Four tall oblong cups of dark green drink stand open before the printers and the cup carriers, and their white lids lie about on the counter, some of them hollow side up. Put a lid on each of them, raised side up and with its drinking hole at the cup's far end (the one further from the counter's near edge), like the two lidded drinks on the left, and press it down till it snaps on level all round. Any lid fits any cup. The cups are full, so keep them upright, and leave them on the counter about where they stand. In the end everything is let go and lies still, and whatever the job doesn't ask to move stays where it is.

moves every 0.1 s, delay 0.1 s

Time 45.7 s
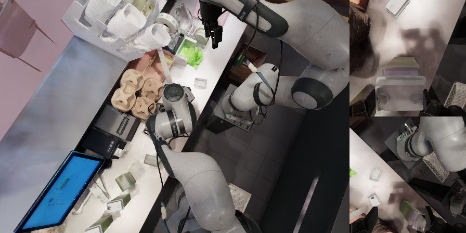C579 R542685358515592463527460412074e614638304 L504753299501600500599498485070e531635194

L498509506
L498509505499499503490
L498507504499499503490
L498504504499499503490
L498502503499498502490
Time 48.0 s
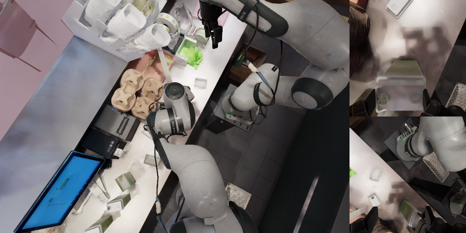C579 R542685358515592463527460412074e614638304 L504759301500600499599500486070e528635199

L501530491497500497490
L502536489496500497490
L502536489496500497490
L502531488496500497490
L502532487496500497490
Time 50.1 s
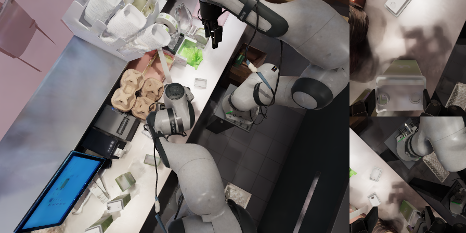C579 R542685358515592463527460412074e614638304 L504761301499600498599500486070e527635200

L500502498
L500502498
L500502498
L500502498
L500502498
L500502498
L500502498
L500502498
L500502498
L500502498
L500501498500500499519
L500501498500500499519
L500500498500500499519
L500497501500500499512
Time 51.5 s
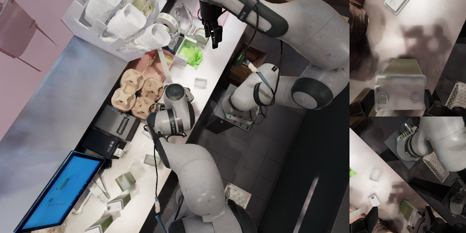C579 R542685358515592463527460412074e614638304 L504762300500600497599500486081e527635200

R503500505502502499500 L500487506
R506500510504504498500 L501479508
R509501516508509496500 L505465512
R511501521513513494500 L510453516503500500500
R509501518512510495500 L510457516503501500500
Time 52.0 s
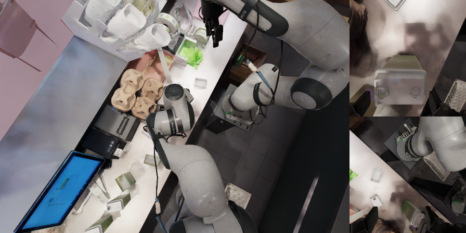C579 R543685360515592464523461411074e613639304 L503760298500600495599500487089e528635199

R507502517513510495500 L521468523505498502500
R506503517513510495500 L531480530506495503500
R506504519514511494500 L539487535507492503500
R507505520515511495500 L543494541509490504500
R507505521515512495500 L541499545510489505500
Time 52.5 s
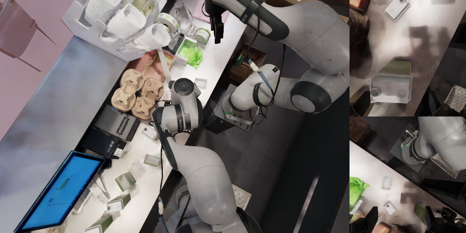C579 R546684365516595473508471404074e614639301 L512752305496600500600504494089e531635197

R508506520515512495500 L540504547511488505500
R507506518513510496500 L540507549511487505500
R507507516511508497500 L540509550512487504500
R506507515510506497500 L541510551512487503500
R505507513508504498500 L536515553513487502500
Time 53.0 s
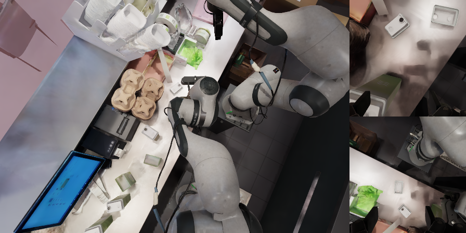C579 R548683369516597480496480402074e613640298 L523755314486599509599513509089e530636202

R503507510507503498500 L531519556513487501500
R502507508506502498500 L527522556513487500500
R502506507506501498500 L516527555513487498500
R501506507506501498500 L506530554513487498500
R501506507506501498500 L497532551513487498500
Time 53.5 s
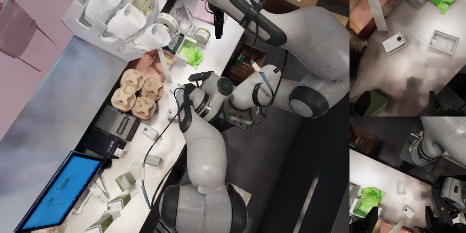C579 R549684371517597482494483402074e613640298 L529765328476595520594517529089e521640217

R501506505504500499500 L488532547513487498500
R501504503 L484531544514487499500
R501502502 L481528541514487499500
L480527540516487499500
L479526539517487499500
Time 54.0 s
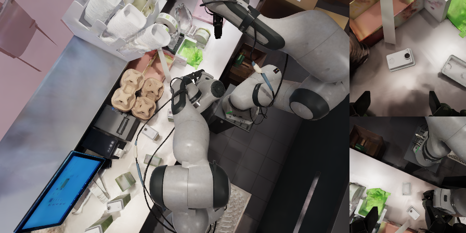C579 R549685372518597486493487401074e614641296 L519778337470591528587514547089e514646229

L484522535515489499500
L486521533515489499500
L489518532516490499500
L491515531515490499500
L494513529513493498500
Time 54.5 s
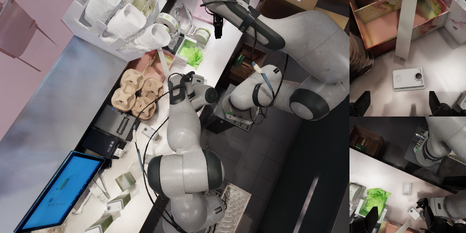C579 R549685372518597486493487401074e614641296 L510786342463585537580509560089e512651236

L497511527510495497500
L498508525508497497500
L500507523507498497500
L502505522506499498500
L503504521505500498500
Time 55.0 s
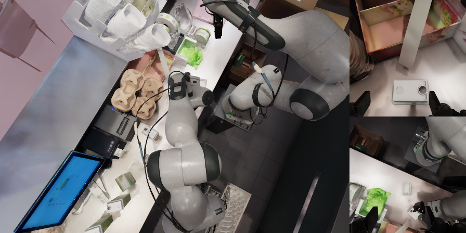C579 R549685372518597486493487401074e614641296 L505790346460582541575504566089e511655241

L504504520504501498500
L503504520504501498500
L503504519504501498500
L505503518503501498500
L508501517503502497500
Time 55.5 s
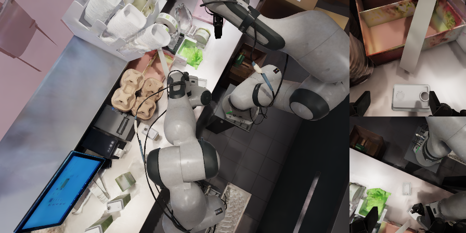C579 R549685372518597486493487401074e614641296 L503792347459581541574503567089e511657242

L509500516503502497500
L509499515503502498500
L508499515503502498500
L507500513503501498500
L505501509
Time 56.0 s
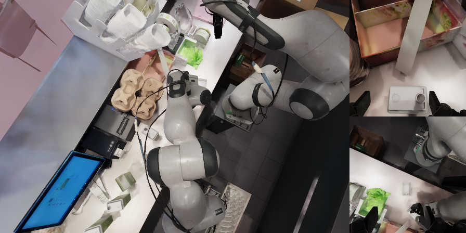C579 R549685372518597486493487401074e614641297 L504792350461581543575501566089e511658243

L502501505
hold
hold
hold
L500499498
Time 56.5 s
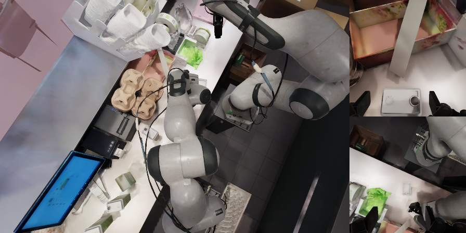C579 R549685372518597486493487401074e614641297 L505792352462581544575499566089e511659245

L500499498
L500499498
L500499498
L500499498
L500499498
L500499498
L500508498499500501500
L500516499
L500525499
L500531499
L500528502
L499523505
L499514507
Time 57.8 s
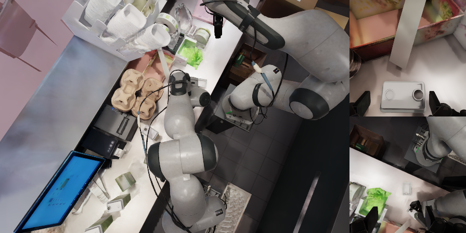C579 R549685372518597486493487401074e614641297 L505800349462582543576500566089e511662247

L498508507
L498504507
L498502506
L498502506
L499502505
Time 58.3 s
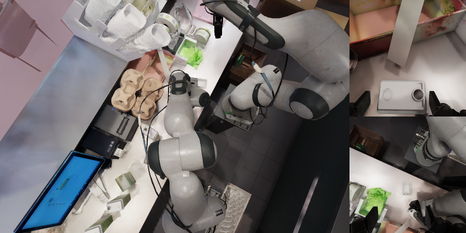C579 R549685372518597486493487401074e614641297 L505802350462582544575500566089e510664249

L499503504500500501460
L499503503500500501460
L498503501500500501460
L498501501500499501460
L499501499500499500460
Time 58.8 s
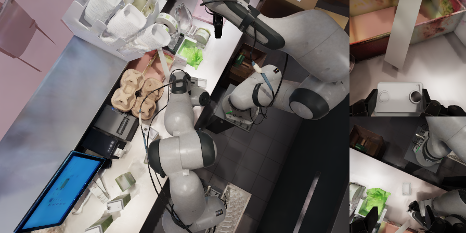C579 R549685372518597486493487401074e614641297 L505803351462581544576500565070e510664250

L499501499499499500460
L499492498499500500460
L499484498
L500466498499498499490
L500449497499496498490
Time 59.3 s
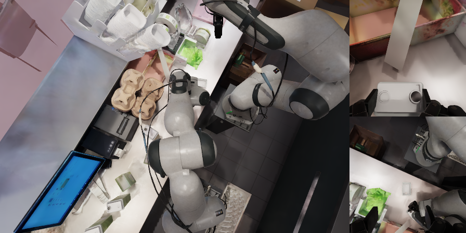C579 R549685372518597486493487401074e614641297 L505802352461581544575500566070e511664249

L500431496498490495490
L500421492497485493490
L499417486496481491490
L498418482495479491490
L498421478494479491490
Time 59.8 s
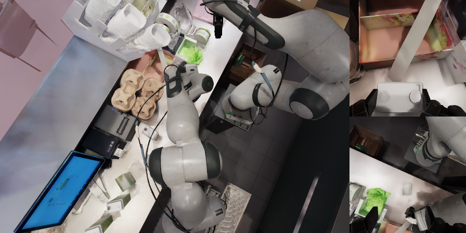C579 R549685372518597486493487401074e614641297 L505780356461585536560494580070e513655241

L499424477494478491490
L498428470495478491490
L496431465495478492490
L494445456495480493490
L493458450495481494490
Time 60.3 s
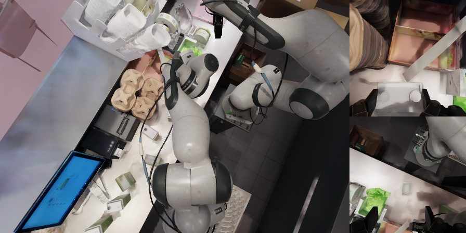C579 R549685372518597486494487401074e614641297 L504752348462591518528493596070e517645227

L493470449496484494490
L493482444496484495490
L493489440496483496490
L493493439497483497490
L494495438497482497490
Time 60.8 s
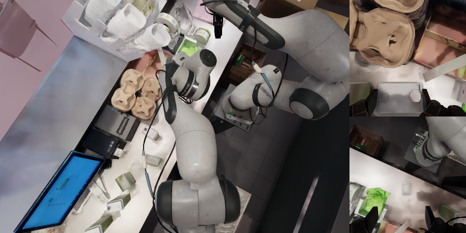C579 R549685372518597486494487401074e614641297 L502745334465593507508496600070e520640218

L493495437497482497490
L492495438497482498490
L491495437498482498490
L491496437498481499490
L492496438498482499490
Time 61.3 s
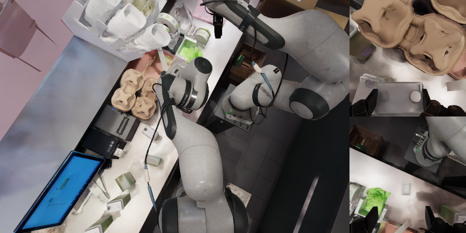C579 R549685372518597486494487401074e614641297 L499745316467594495485500599070e523637208

L492496438497482499490
L492496438497482500490
L492497439497482500490
L492497439498482500490
L493497439498481501490
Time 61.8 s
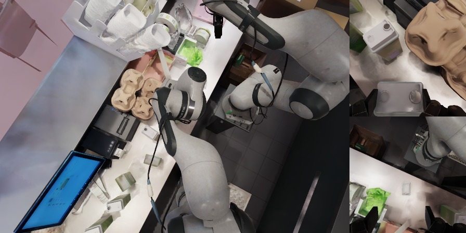C579 R549685372518597486494487401074e614641297 L496744296470594483460504592070e527635198

L493497440498482501490
L493497440497482501490
L493498439497481501490
L494498441497482502490
L494498441497482502490e526504466
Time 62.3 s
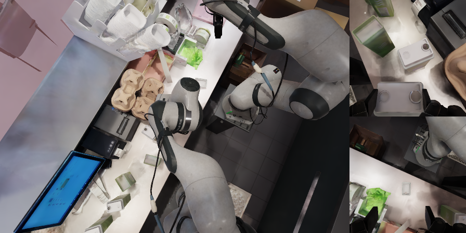C579 R549685372518597486494487401074e614641297 L493744280473592472442507581070e531635190

L494498441497482503490e528505466
L494499442498482503490
L494500442497482504490
L494500441497481505490
L494501445497483505490
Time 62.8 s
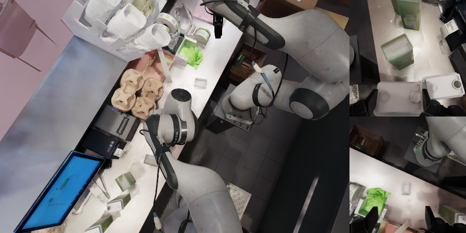C579 R549685372518597486494487401074e614641297 L489744260477589461423508563070e536636182

L491503450496482505490
L489504456496482505490
L488505461496483505490
L486507474496484505490
L485507483496486506490
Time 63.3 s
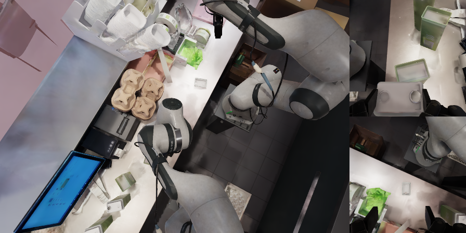C579 R549685372518597486494487401074e614641297 L485745247482586452411506544070e539636180

L485507491495488506490
L487507495495489505490
L491505499495492503490
L492504501496493502490
L492503502496494502490
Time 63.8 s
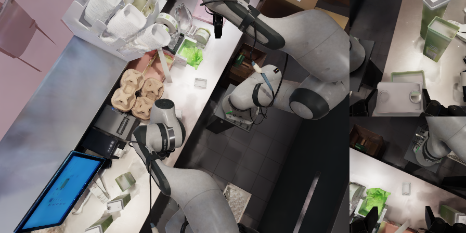C579 R549685372518597486494487401074e614641297 L481748245483584448405501533070e536636184

L491502502496494502490
L492502501496495502490
L494501500496497501490
L497500499497498501490
L498499498497499500490
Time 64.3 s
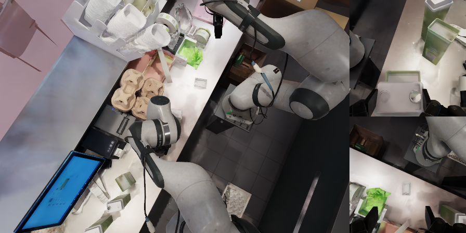C579 R549685372518597486494487401074e614641297 L478749247485582445404500526070e533635189

L499498497
L499498497
L499498497
L499498498
hold
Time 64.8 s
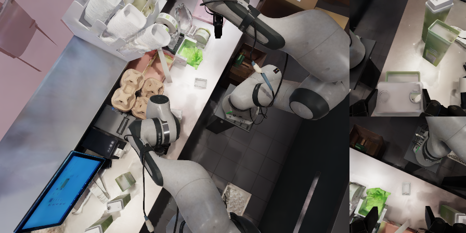C579 R549685372518597486494487401074e614641297 L478749246485581444403500526070e532635190

hold
hold
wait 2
L499501495
L497502490
L495504483501501500490
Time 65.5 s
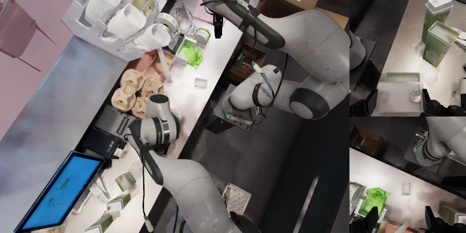C579 R549685372518597486494487401074e614641297 L478749246485581443403500525070e532635190

L495506479
L495507478
L496505483503502500490
L497507487504502501490
L497508490505502501490
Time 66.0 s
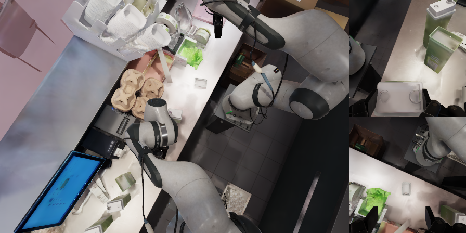C579 R549685372518597486494487401074e614641297 L477750241486579441403501525070e533635190

L497510490505502501490
L497510491504502500490
L497511493504502500490
L498511495504502500490e511502493
L498510496504502500490e512502494
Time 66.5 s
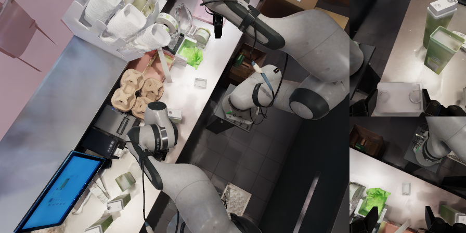C579 R549685372518597486494487401074e614641297 L476752239485580441403501525070e534635189

L499507497504502500490
L500505497504502500490
L501504498504502500490
L502504498504501501490
L502504498504501501490
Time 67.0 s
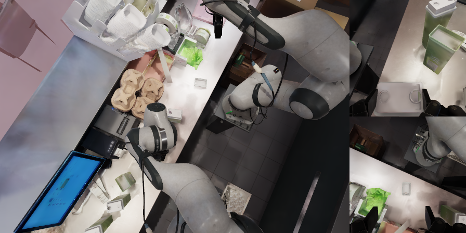C579 R549685372518597486494487401074e614641297 L475754239485580442403501526070e534635189

L503503498503501500490
L503501498
L502500499
hold
hold
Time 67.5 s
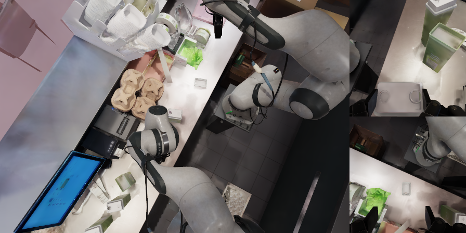C579 R549685372518597486493487401074e614641297 L476754238484582444404499527070e537635187

hold
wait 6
L500504501
L500506502
L500508502
L500509501
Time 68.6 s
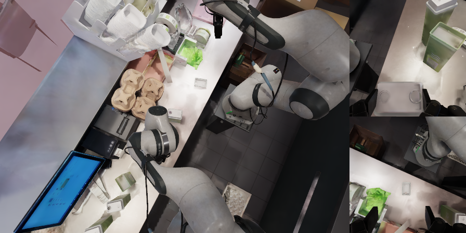C579 R549685372518597486493487401074e614641297 L476755238484582445404500527070e537635188

L500510501
L500511500
L501517498
L502523497499499500490
L504530496499499499490
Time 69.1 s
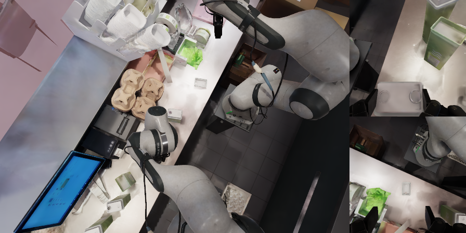C579 R549685372518597486493487401074e614641297 L476758238485582445404501528070e535635189

L506536495
L506535495
L507531495
L506531495
L506531495
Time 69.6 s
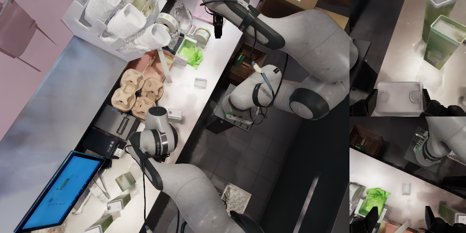C579 R549685372518597486493487401074e614641297 L476759238485582444404501528070e534635190

L506531495
L504516497500498499490
L501500499500499501490
Le506501502
L501501499e506501502
L501502499
L501502499
L501502499
L501502499
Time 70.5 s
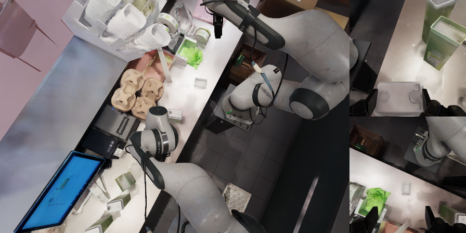C579 R549685372518597486493487401074e614641297 L476759238484581444404500528070e535635191

L501502499
L501502499
L501502499
L501502499
L501502499
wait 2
L501501499501500500520
L501500499500500500520
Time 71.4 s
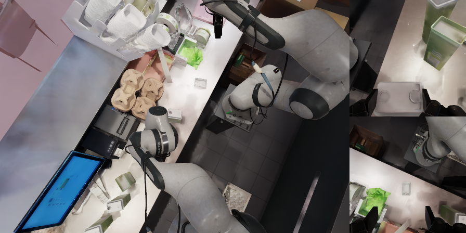C579 R549685372518597486493487401074e614641297 L476759238484581444404500527070e536635191

L501500499500500500520
L500496499500500501512
R500508499 L498487501
R499516498 L497480501
R497530496 L497473501
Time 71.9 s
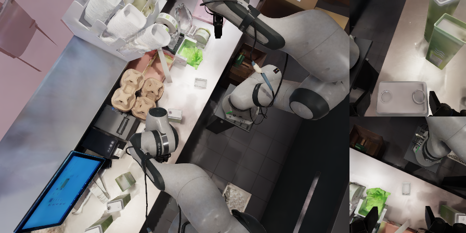C579 R549685372518597486493487401074e614641297 L477761238486582445404501526089e536635191

R495542495 L497466500
R494541496 L498467499
R494544495 L498469499499500500500
R494546494 L499472499500499499500
R493550493 L499474499501498499500
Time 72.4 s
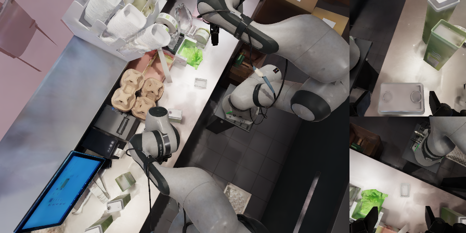C579 R548699370519597484493485401074e615641295 L476755238485583446404499526089e540636187

R495539495 L498477499
R495540495 L498477499504496498500
R495542495503500502500 L499477499508494497500
R494548494503500502500 L499475499511492497500
R495538495 L498478498508495498500
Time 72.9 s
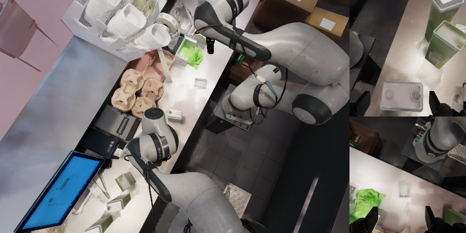C579 R546714368519597484493485401074e616642294 L476751239490587452402500519089e543637184

R495540495 L499479497509495498500
R494542496 L501481496510494497500
R494548495 L501481496512492496500
R496538496 L500484496509494497500
R496539496 L499484496510494498500e518508483
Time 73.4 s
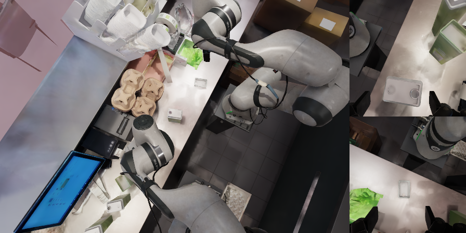C579 R545727366519597485493486401074e616643293 L476747240497593463401501511089e547638179

R494541496 L500484497511493497500e518509484
R493548496 L500483498513492496500
R494538497 L499485497510495497500
R494540497 L499485497510495497500
R493542497 L500485498510494497500
